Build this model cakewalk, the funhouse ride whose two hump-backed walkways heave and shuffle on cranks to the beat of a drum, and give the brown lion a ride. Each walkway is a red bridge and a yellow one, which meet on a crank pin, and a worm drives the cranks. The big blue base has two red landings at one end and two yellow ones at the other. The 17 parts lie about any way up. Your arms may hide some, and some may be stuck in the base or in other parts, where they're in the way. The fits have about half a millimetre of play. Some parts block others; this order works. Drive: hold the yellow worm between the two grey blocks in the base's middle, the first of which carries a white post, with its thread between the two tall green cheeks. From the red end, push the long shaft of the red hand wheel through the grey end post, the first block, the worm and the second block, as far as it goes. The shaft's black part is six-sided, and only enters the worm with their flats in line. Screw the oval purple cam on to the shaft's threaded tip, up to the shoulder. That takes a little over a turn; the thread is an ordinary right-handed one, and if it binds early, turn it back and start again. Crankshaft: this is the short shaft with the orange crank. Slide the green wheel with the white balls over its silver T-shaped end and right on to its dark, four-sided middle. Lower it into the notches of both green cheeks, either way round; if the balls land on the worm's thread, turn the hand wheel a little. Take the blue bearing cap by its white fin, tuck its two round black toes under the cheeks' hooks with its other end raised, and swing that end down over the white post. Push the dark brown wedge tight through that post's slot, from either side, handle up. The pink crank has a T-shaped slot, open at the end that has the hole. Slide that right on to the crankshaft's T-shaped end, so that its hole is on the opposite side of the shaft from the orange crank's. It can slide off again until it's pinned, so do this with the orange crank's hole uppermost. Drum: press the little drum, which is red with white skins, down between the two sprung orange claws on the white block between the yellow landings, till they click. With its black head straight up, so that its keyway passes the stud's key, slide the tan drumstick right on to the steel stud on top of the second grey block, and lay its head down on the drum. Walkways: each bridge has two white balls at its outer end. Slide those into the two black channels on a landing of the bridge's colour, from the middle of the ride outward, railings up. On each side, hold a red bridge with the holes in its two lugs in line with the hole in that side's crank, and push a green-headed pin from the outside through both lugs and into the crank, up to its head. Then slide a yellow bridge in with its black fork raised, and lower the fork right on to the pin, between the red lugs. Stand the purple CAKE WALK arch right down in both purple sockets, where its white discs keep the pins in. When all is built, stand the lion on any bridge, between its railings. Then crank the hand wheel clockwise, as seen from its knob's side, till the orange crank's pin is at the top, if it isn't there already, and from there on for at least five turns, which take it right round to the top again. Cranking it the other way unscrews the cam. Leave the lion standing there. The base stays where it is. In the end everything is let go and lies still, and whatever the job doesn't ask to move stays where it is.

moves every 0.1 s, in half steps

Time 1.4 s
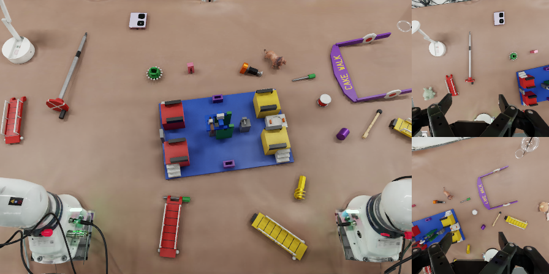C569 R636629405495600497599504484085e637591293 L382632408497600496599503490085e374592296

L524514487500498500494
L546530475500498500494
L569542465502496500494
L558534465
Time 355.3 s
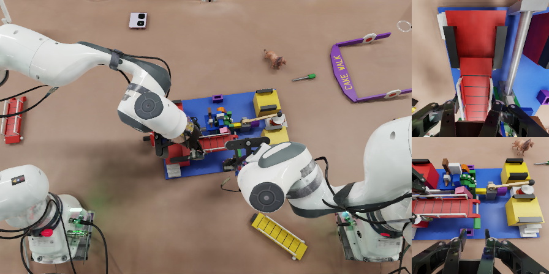C569 R528728319496587549599497514036e618591278 L498736331536593504486501599052e363641351

R493502505 L496500501
R495502505
R495502505
R494502503
R494502503
R494502503
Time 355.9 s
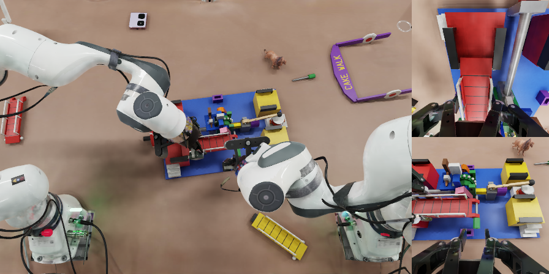C569 R528728319496587549599497513036e618591279 L497736331536593504486501599052e362641351

R494502503
R494502503
hold
hold
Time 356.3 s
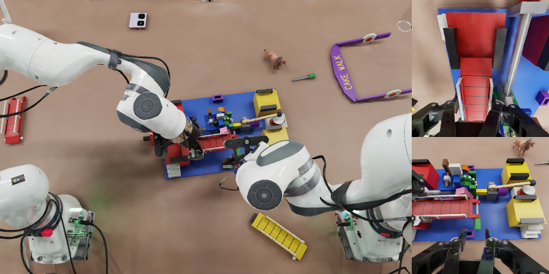C569 R527728320496587549599497513036e617592279 L497736331536593504485501599052e362641351

hold
hold
R502498498
R502498498
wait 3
R501508504
R502518512
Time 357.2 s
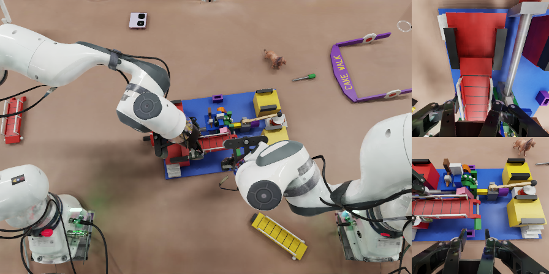C569 R527728320496587549599497514036e616592280 L497736331536593504485501599052e362641351

R501528516500500502500
R501538518
R499540516499502504500
R499536516
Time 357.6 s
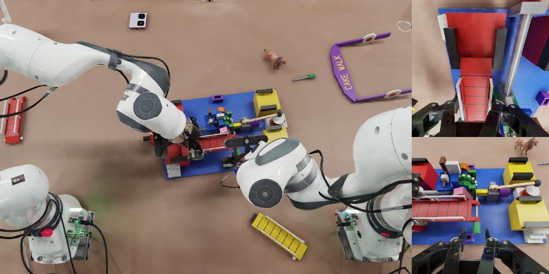C569 R527733322494586550599498514036e614593282 L497736331536593504485501599052e362641351

R497530515
R496522513
R494518513
R494516511
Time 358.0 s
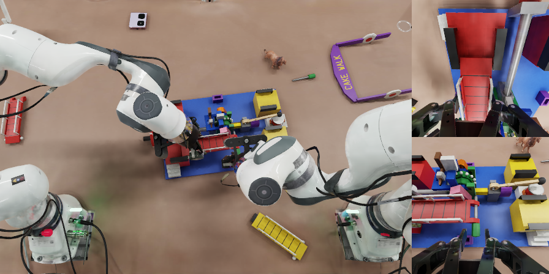C569 R527736324494586550599498514036e611594284 L497736331536593504485501599052e362641351

R496516511
R496516511
R496516511
R498512509
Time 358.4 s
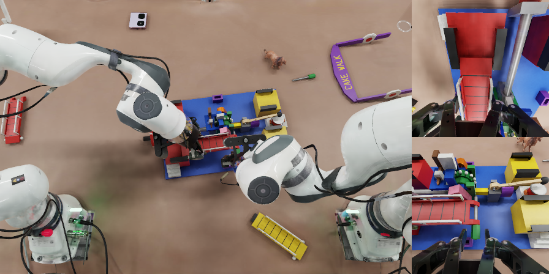C569 R527738325494586550599498514036e609594286 L497736331536593504485501599052e362641351

R497508505
R497504505
R496502503
R498500502
R498502502
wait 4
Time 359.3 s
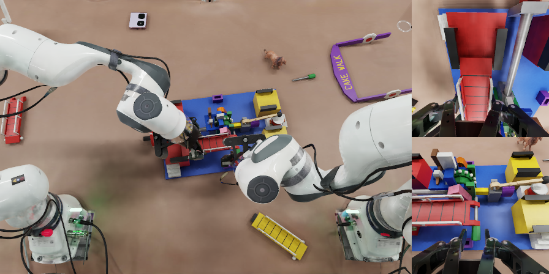C569 R527738325494587550599499514036e609595286 L497736331536593504485501599052e362641351

hold
hold
hold
hold
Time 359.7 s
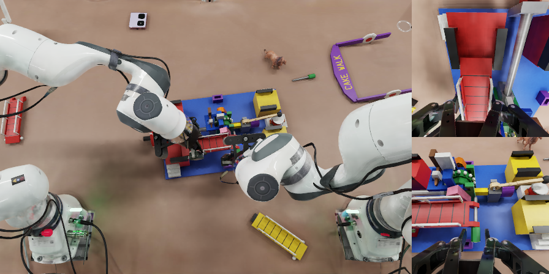C569 R527739326494587549599499513036e609595287 L497736331536593504485501599052e362641351

hold
hold
hold
hold
hold
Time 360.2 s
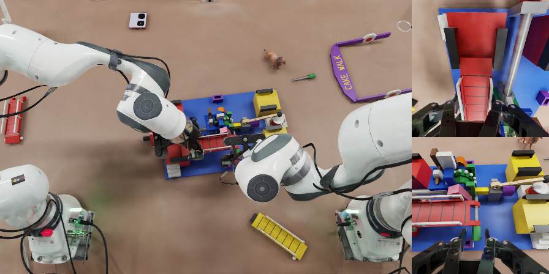C569 R526739326494587549599499513036e608595287 L497736331536593504485501599052e362641351

R500498502500500500464
R500498502500500500464
R500498502500500500464
R500498500500500500478
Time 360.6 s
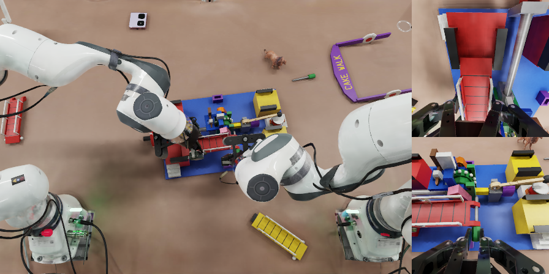C569 R526739326494587549599499513017e609595287 L497736331536593504485501599052e362641351

R502498500500498500483
R502498500500498500483
R502498500500500500483
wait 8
R501500496
R502500491
R504498487
R503500483
R504500479
R506498477
R505498473
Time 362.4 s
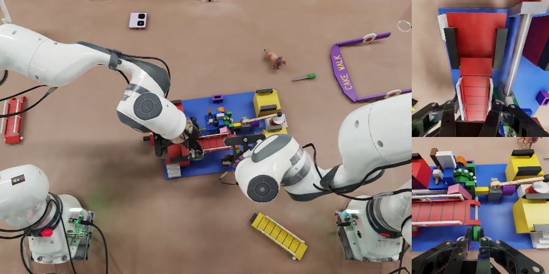C569 R526739325494587549599500513017e608595287 L497736331536593504485501599052e362641351

R507498470
R506498468
R506496468
R507496472
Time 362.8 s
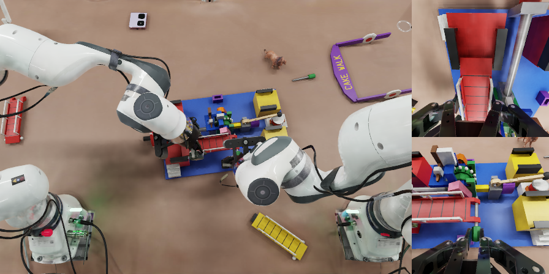C569 R526739324494587549599500513017e608595286 L497736331536593505485501599052e362641351

R505496475
R506496477
R506494478
R506494478
R506494478
R506494478
R506494478
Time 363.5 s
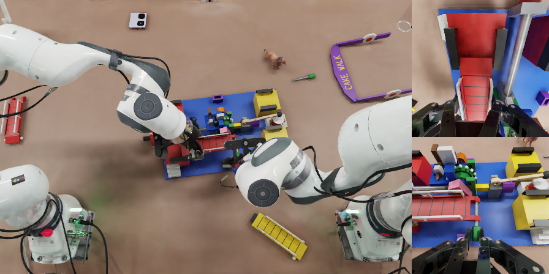C569 R527739323494587549599499513017e608595286 L497736331536593505485501599052e362641351

R506494480
R506492487
R506492497
R505490503
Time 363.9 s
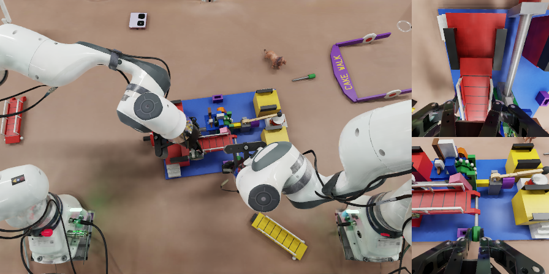C569 R527740320494587549599499514017e609595285 L497736331536593505485501599052e362641351

R503492507
R501492508
R501492508
R501492508
R501492508
R501492508
R501492508
R501492508
R500494508
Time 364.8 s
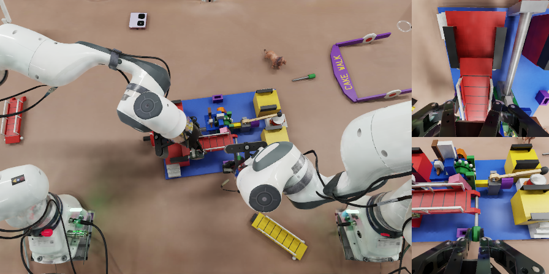C569 R527739320494587549599499513017e609594285 L497736332536593504485501599052e362641351

R500496508
R499496506 L498502498
R499496506 L498502498
R495496507 L493502497
R491496506 L489502496
R487496505 L485502497
R483496505 L481502495
R480496504 L477502494
R476496502 L475502495
R474498503 L470502493500500500490
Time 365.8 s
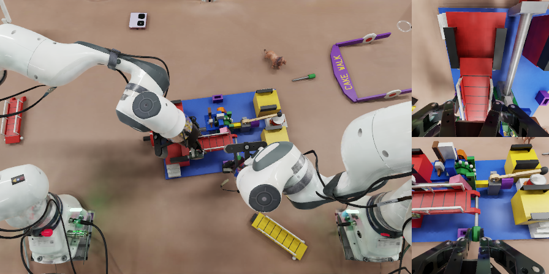C569 R527739320494587549599500513017e609594285 L497735331537593504485502599052e362641350

R472498503 L468502494
R470500504 L468502494
R468502502 L466502492502502500490
R465504500 L464502493
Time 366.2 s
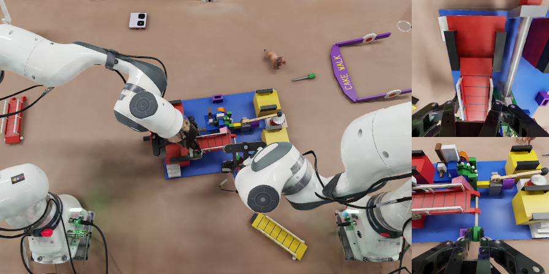C569 R526738319494587549599500512017e609594284 L496735331538592504485502599052e360641350

R465506500 L462502493
R465508500 L462502493
R466510502 L462502493
R468512504 L468504494
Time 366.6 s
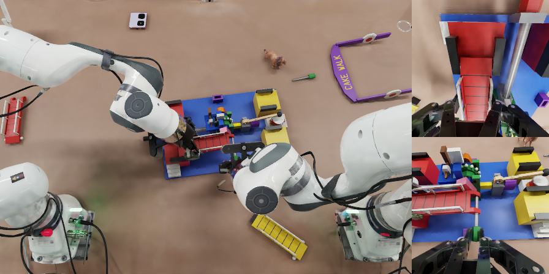C569 R524737319493587550599501513017e609594284 L494735331539592503485503599052e357640350

R472514503 L470504493
R474516505 L473504495
R476518504 L475504495
R476518504 L475506495
R476518504 L475506495
R476518504 L475506495
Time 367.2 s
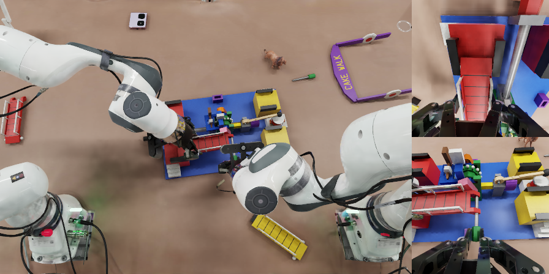C569 R523736319493586550599501512017e609594284 L493735331539592503485503599052e357640349

R476518504 L477506494
R478518504 L477506494
R480516504 L478504494
R486514501 L483504495
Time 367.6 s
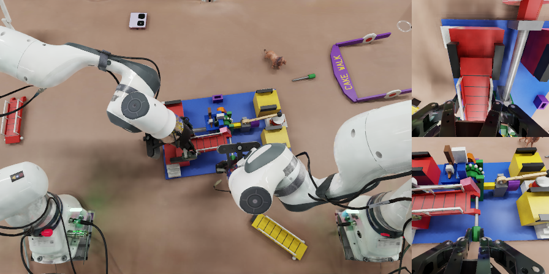C569 R522738319494586550599500512017e607595285 L492735331539592503485503599052e356640349

R490510500 L487502496
R494508501 L491502496
R496506501 L493502495
R496506501 L493502495
R496506501 L493502495
R496506501 L493502495
R496506501 L493502495
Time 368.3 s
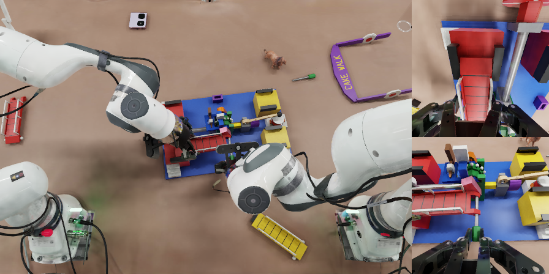C569 R521738319494587550599499513017e606596286 L491736331538592503485503599052e355640349

R496506501 L493502497
R496504501 L493500497
L495500497
hold
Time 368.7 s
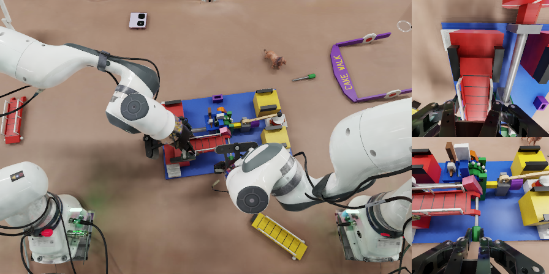C569 R521739319494587549599499513017e605596286 L491736330538593504485502599052e355640349

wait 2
R501500504
R500500508
R500500512
R499500516
R499500518
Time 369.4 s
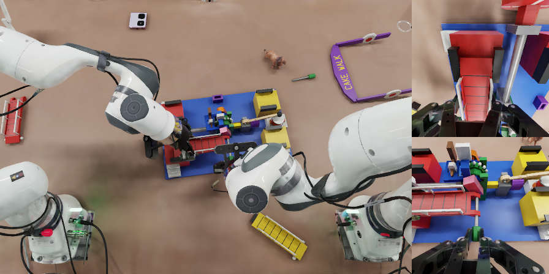C569 R520739319494587549599499514017e605596287 L490736330537593504486501599052e355640349

R500500522
R501500524
R499500527
R501500524
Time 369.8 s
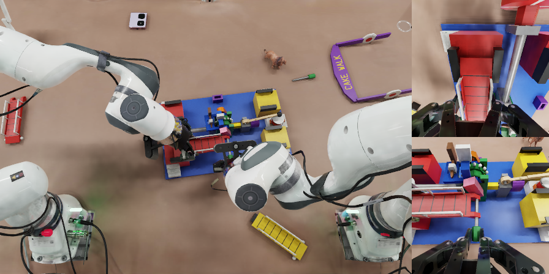C569 R520739321494587549599499514017e605596287 L490736330537593505486501599052e355639349

R500500522
R501500518
R501500518
R501500516
R501500516
R501500516
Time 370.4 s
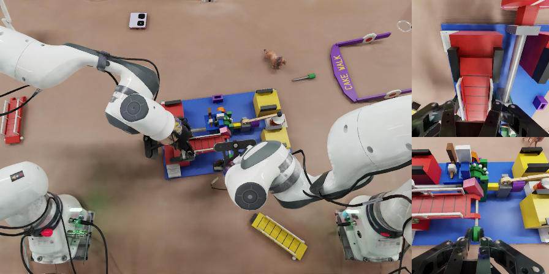C569 R520739321494587549599499514017e605596287 L490736330537593505486501599052e355639349

R501500516
R501500516
R503500516
R503500516
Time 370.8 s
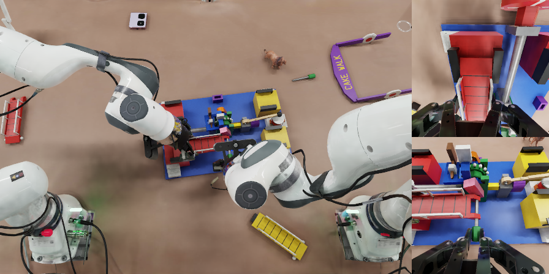C569 R520739321494587549599499514017e605597287 L490736330537593504485501599052e355639349

R503500516
R503500516
R506498511 L504498499
R507498507 L506498499
R509496506 L506498499
R509496506 L508498500
R510496508 L508498500
R510496508 L508498500
R510496510 L508498500
R510496512 L508498500
R509496515 L506498499
R509496515 L506498499
R507496517 L506498499
R508496519 L506498499
R507496517 L506498499
R507496517 L506498499
R507498515 L504498499
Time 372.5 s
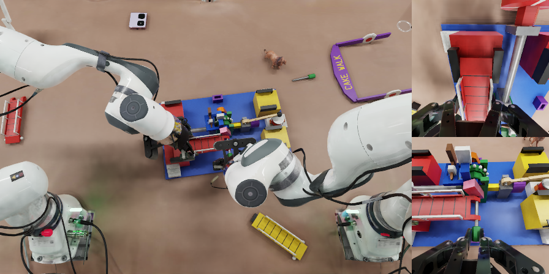C569 R520739322494587548599499514017e605597288 L490736330538593504485501599052e355639349

R507498513 L504498499
R507498513 L504498499
R507498513 L504498499
R507498513 L504498499
R507498513 L504498499
R506498511 L504498499
R507498505
R507500493
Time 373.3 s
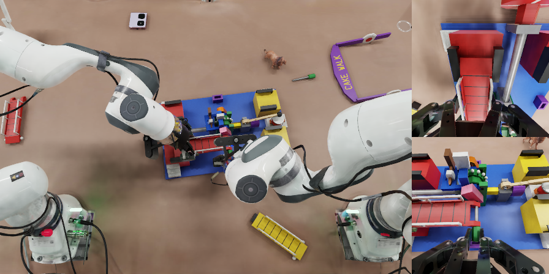C569 R520738325494587549599500513017e605597288 L491736330538592504486501599052e355639349

R506500491
R506500491
R506500491
R506500491
R506500491
R506500491
R505500493
R505498493
R505498493
R503498495
R504500499
R503500504
R501500508
R502500512
R501500514
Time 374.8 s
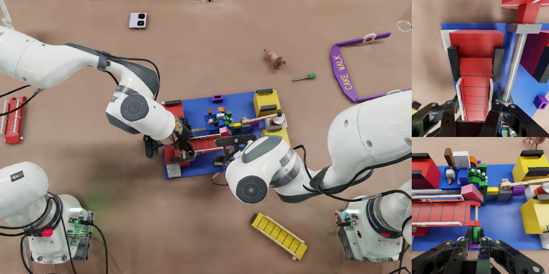C569 R520739325494587549599499514017e605597288 L491736330538593504486501599052e356639349

R501500514
R501500514
R500500512
R500500512
R500500512
R500500512
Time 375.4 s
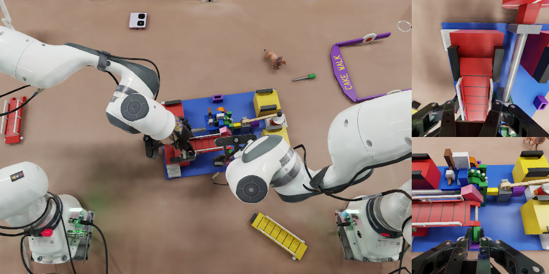C569 R520739325494587549599499514017e605597288 L491736330538593504485502599052e356639349

R500500510
R500500510
R500500508
R500500508
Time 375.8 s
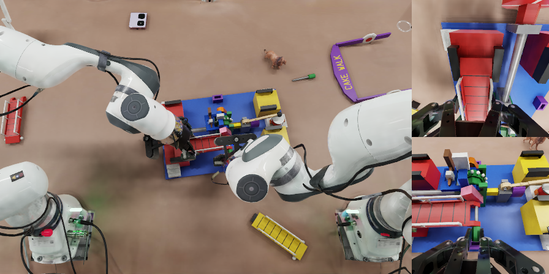C569 R520739325493587549599500514017e605597288 L491736331538593504485502599052e356639349

R500500508
R501500508
R501500508
R501500508
R501500508
R501500508
R501500508
R501500508
R501500508 L500500498500502498520
R501500508 L500500498500502498520
R501500508 L500500498500502498520
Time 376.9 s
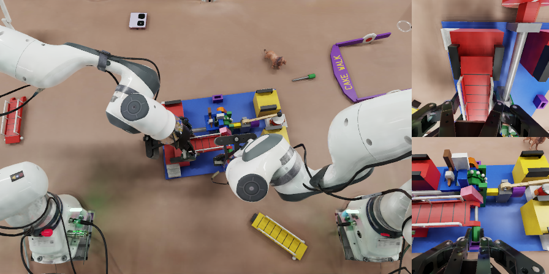C569 R520739326493587549599500514017e605597288 L492734330539592504486501599062e356639349

R499500506 L496504499500500500516
R499500506 L481526508
R499500506 L476536513497494507500
R499500506 L474538515497494507500
R499500506 L474538515497494507500
R499500506 L474536515497494507500
R499500506 L474536515497494507500
R499500506 L474536515497494507500
R499500506 L474538515497494507500
